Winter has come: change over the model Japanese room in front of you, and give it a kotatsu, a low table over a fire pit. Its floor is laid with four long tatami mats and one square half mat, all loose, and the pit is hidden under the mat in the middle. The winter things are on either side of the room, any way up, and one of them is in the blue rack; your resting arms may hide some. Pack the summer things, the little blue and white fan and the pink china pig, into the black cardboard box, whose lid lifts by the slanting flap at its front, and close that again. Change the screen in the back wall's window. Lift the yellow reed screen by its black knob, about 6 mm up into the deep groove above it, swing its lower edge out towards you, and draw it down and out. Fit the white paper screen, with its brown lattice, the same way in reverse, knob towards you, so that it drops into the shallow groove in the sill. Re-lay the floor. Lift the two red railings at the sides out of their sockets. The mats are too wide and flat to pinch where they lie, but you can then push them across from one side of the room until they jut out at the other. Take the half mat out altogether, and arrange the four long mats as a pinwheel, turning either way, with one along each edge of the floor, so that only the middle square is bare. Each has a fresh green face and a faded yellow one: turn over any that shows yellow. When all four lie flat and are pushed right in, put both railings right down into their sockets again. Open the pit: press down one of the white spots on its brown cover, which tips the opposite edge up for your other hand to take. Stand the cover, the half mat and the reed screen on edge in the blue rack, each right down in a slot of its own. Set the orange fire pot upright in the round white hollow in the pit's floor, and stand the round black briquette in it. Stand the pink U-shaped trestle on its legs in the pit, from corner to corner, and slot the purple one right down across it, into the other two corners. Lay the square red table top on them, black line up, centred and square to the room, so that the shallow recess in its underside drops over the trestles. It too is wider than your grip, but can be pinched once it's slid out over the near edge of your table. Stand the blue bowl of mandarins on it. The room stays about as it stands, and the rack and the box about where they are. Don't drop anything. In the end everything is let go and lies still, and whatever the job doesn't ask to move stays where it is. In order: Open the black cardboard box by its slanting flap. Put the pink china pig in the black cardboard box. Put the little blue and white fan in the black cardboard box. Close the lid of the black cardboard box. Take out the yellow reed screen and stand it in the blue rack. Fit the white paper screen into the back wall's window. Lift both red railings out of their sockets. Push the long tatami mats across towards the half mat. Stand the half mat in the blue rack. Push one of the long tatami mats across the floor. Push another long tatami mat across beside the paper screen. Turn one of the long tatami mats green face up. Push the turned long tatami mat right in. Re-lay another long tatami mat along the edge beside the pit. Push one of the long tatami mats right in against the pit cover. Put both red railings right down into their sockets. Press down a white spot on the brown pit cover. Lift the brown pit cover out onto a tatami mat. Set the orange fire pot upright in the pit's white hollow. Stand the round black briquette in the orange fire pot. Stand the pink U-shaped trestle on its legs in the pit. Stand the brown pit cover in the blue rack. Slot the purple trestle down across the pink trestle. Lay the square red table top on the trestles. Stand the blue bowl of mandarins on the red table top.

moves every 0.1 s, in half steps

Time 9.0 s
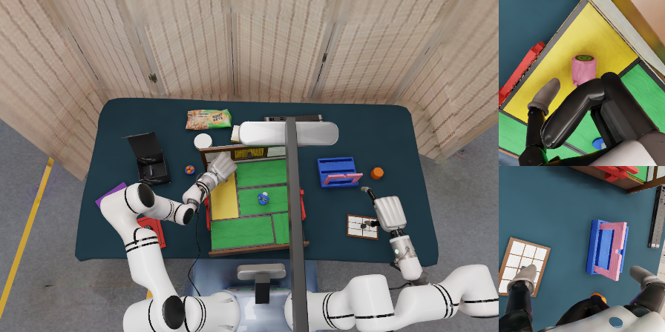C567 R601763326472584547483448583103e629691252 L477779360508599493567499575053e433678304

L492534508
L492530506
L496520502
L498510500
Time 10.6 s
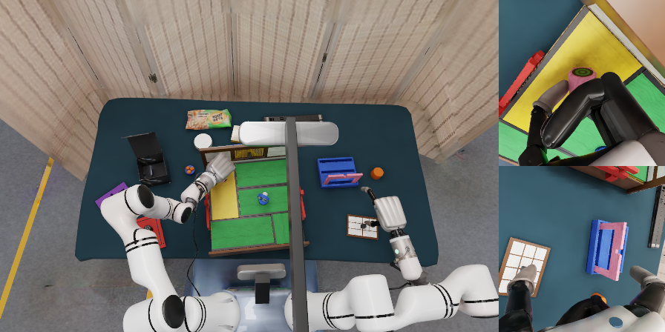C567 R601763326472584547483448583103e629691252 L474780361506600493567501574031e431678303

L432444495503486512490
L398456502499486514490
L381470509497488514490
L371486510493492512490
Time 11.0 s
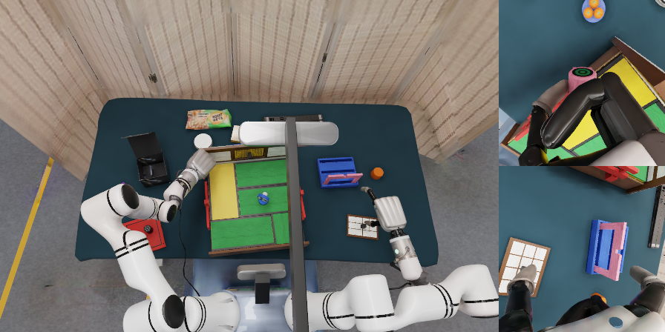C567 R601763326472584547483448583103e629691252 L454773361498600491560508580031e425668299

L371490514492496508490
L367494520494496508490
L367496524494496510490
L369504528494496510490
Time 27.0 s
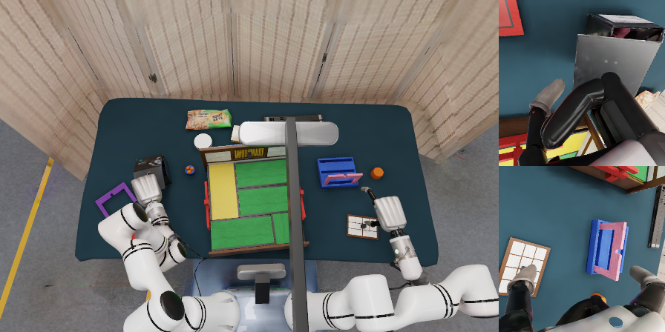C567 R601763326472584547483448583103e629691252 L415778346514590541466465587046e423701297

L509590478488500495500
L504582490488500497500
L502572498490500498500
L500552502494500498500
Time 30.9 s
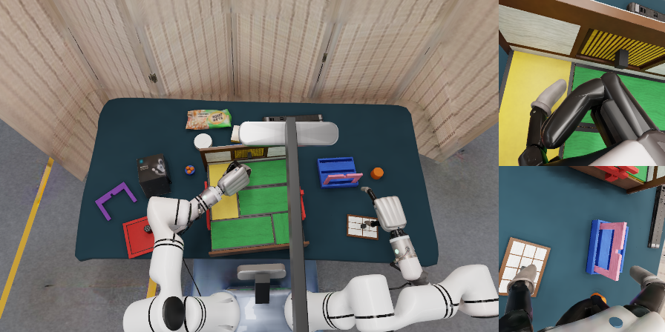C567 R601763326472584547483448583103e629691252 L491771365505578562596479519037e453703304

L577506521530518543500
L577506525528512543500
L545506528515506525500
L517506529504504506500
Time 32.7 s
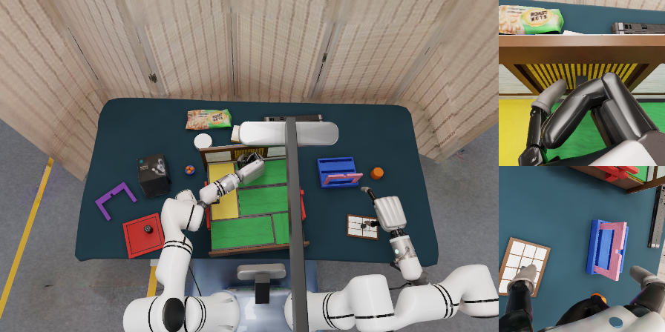C567 R601763326472584547483448583103e629691252 L502774379493567574599500510036e460707303

hold
hold
R500500500500500500460 L500500500500500500466
R500500500500500500460 L500500500500500500466
R500500500500500500460 L500500500500500500491
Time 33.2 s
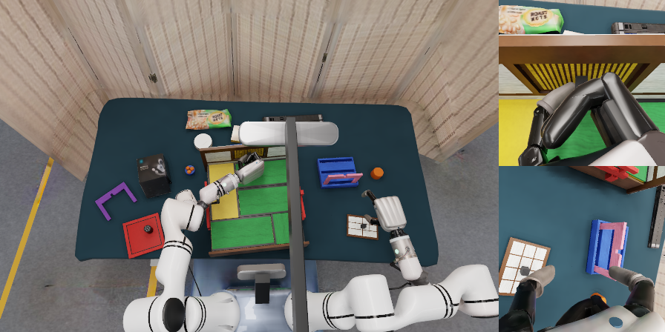C567 R601763326472584547483448583054e629691252 L502774379493567574600500510013e459707303

R500500500500500500467 L500500500500500500491
R500500500500500500485 L500500500500500500491
hold
hold
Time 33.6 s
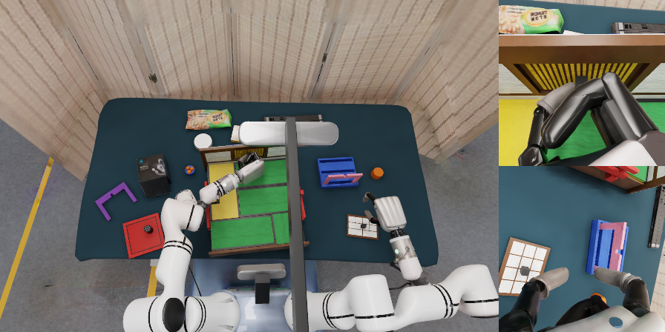C567 R601763326472584547483448583029e629691252 L502774379493567574600500510013e459707303

hold
L500496500
L500492500
L500488500
L502484502
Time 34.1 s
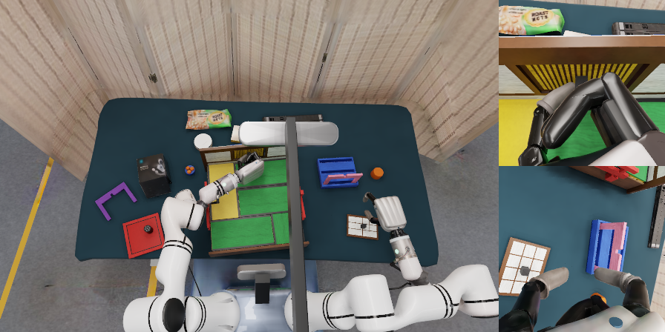C567 R601763326472584547483448583029e629691252 L502773379492567574600500510013e460705303

L502486500496500498491
L502490500492500498491
R496492510500498494500 L502492498488500497491
R491484520503496488500 L502492496486500499491
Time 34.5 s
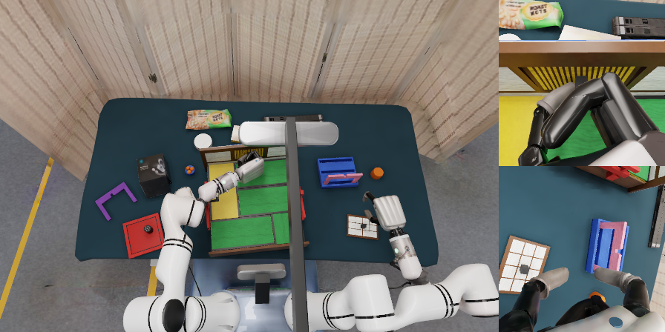C567 R601762327475585547480448583029e629689254 L502772378493573568600500510013e460701304

R480462547507490472500 L502492498488500499491
R471448567508488460500 L502494498490500500491
R460434584508494458500 L502504500492500500491
R456434590508502458500 L502514500
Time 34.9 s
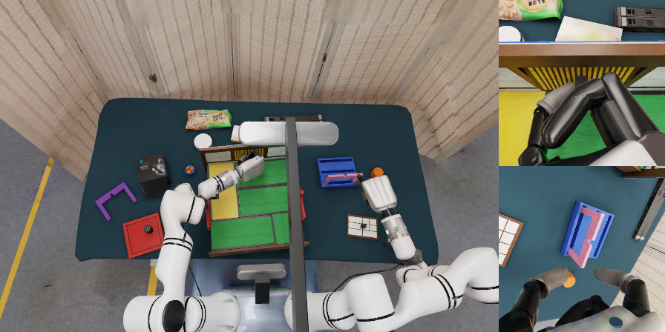C567 R595751341499586551461453579029e627680262 L502773378494577563600500510013e461698305

R448434592507514470500 L502522496496500500491
R444438592505526480500 L500526492
R436446583500538502500 L503514472
R429452575499546522500 L506506450
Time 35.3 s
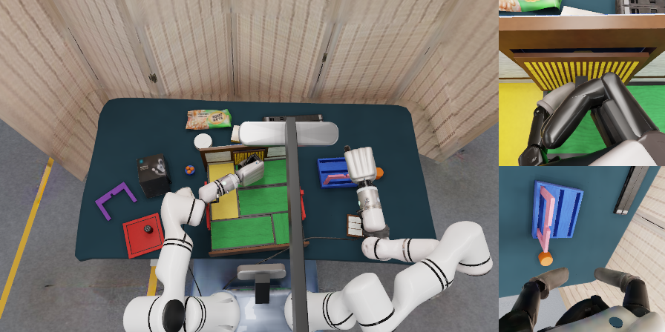C567 R585738360521583551474454585029e621681277 L502777373493578562600501510013e462699305

R433468557495546534500 L529480439506492500491
R436476543490540542500 L549454440518484503491
R443484530486534543500 L559424483510482498491
R445486522484530545500 L553406528502480496491
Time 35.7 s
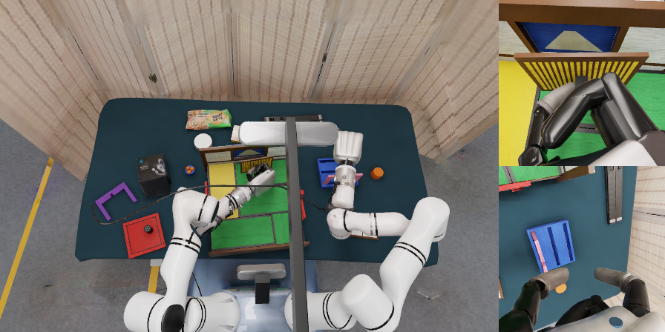C567 R572733368508591540512459591029e609688293 L510767366484573566598502521013e471689304

R447492514478522547500 L549388528488482497491
R446494510476516549500 L550400492468486497491
R448498504472508547500 L552432446466496501491
R446500498468500547500 L552470406466504505491
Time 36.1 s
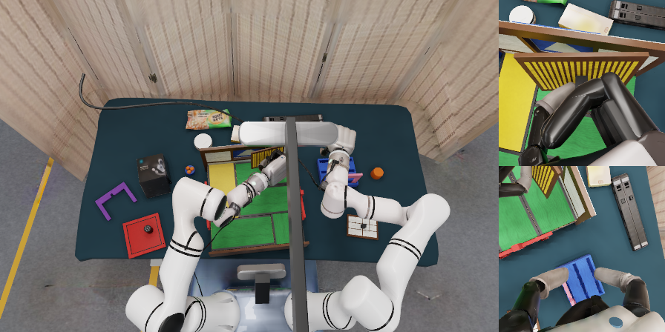C567 R562733370479595522531485594029e605686297 L519752361480585548596508527013e476663299

R450502492464492542500 L557504390464512510491
R454508488462486540500 L565506397467516513491
R457510486462480536500 L583508428469522523491
R457512484461476532500 L602508456469528531491
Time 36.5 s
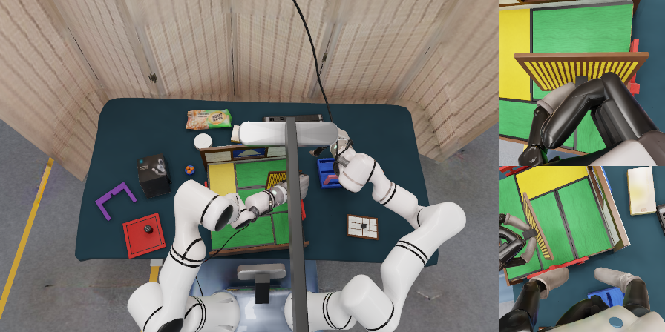C567 R553735367456589491518519597029e608683294 L535755343472592527596526511013e478654293

R457510484459474528500 L594492510479526527491
R457512482459470526500 L572490541487522523491
R466504489477482517500 L526496543493508516491
R470506489479484513500 L511502521490500508491
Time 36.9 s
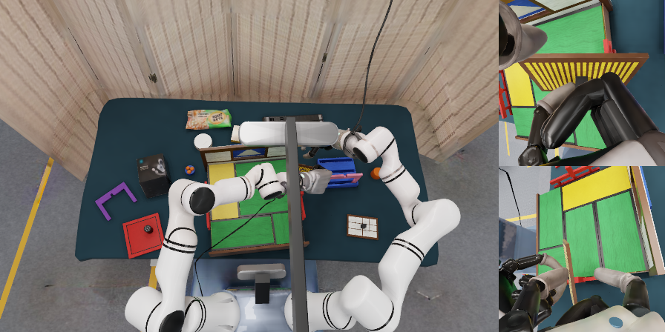C567 R547737364448578465499541591029e606683296 L547753348463590524592539496013e470665302

R473512485472470511500 L517500515494504506491
R473510485473478511500 L516500505494502502491
R474502489484488509500 L504502496
R488500495492494504500
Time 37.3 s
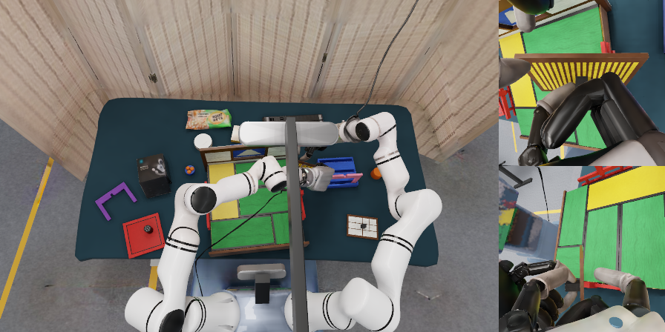C567 R543740362452568444482554582029e597684302 L549754350461589522591542494013e471671303

R494500498
R496500500 L504498498
L504498500
hold
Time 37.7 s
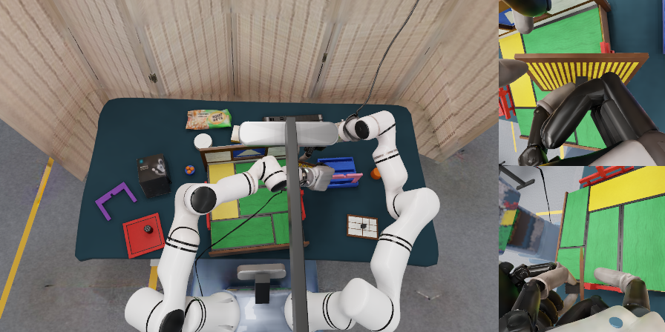C567 R543740362452567444481555582029e596684303 L549753350461589522591541494013e471671303

hold
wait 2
R496504496
R494510492
R493522486500498500500
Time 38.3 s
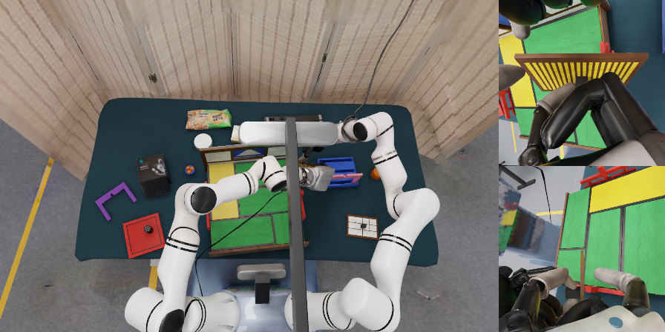C567 R541741360452567443480555581029e596685302 L549753350461589522591541494013e471671303

R493532482
R493526484
R498518490500498500500
R500508498
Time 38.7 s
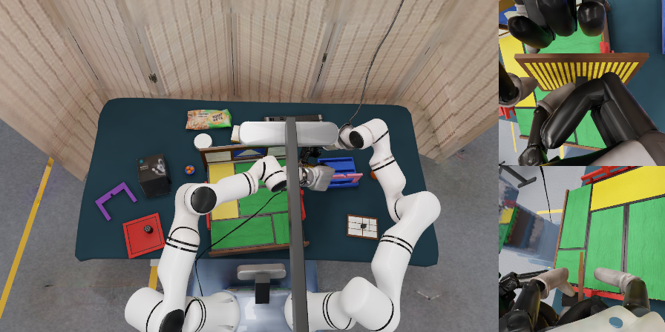C567 R540745358453567443479555581029e598688301 L549753350461589522591541494013e471671303

hold
hold
hold
R502500500500502500473
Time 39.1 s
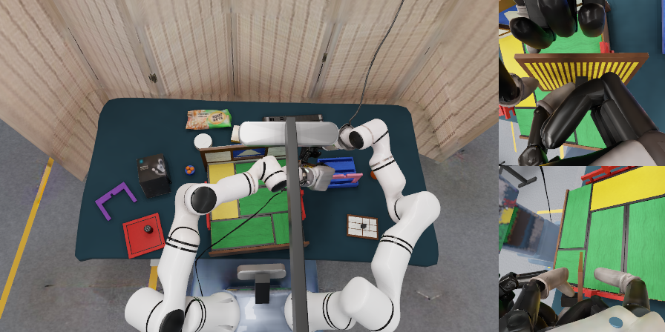C567 R540745357453567442479555581017e598688301 L549753350461589522591541494013e471671303

R502500500500502500473
hold
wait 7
L500500498500500500522
L500500498500500500522
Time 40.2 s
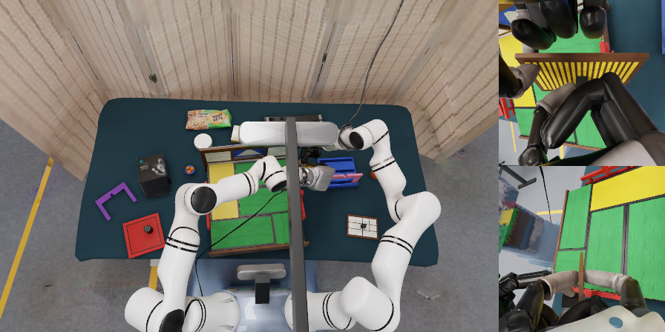C567 R540745358453567443480555581004e598688301 L549753350461589522591541494018e471671303

L500500498500500500512
R496500498 L498500500500500500505
R496500498 L502490492
L507482484
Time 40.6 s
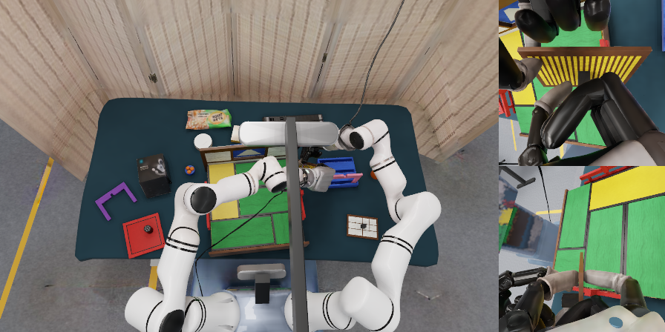C567 R540745358453567443480555581004e598688301 L549753349461590521591541494024e471670303

L489470472500496496500
L466464462498492490500
L423476477499486484500
L392490487497478478500
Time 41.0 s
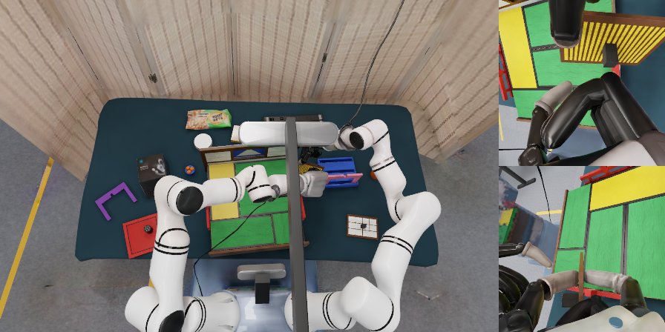C567 R540745358452567443480555581004e599688301 L539748341469594514595532501024e463656299

R508506502504498498500 L374498492495476478500
R518510505506498496500 L380494491495476476500
R543524516515500489500 L380498489491474474500
R561534525523500481500 L376502487489472473500
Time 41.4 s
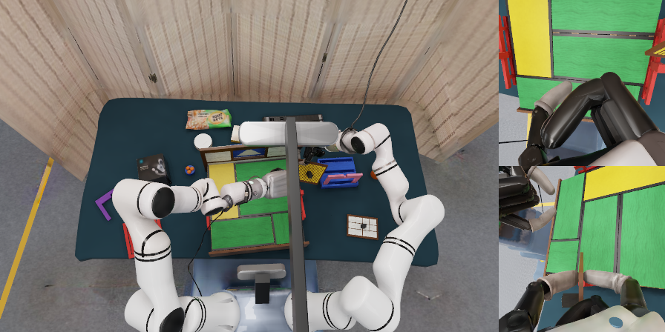C567 R545749360457574448482550585004e602689299 L515748338484599505597515516024e449647294

R580542538527500469500 L376504489491472474500
R590544544530500461500 L376504487491474476500
R596548544532500461500 L377504485491474476500
R596552540530498461500 L375504484491474476500
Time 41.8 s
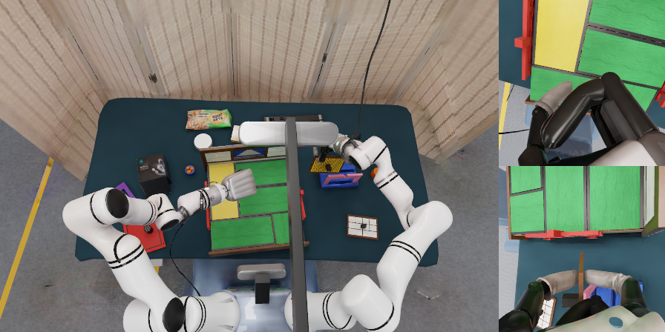C567 R564758368478591466493533594004e607692294 L490748335503600497594498534024e427650290

R589564530527498467500 L375506482489472475500
R577574523529496475500 L375506482491474476500
R563584515523496485500 L375506484493474476500
R548584510518496493500 L373506482493474478500
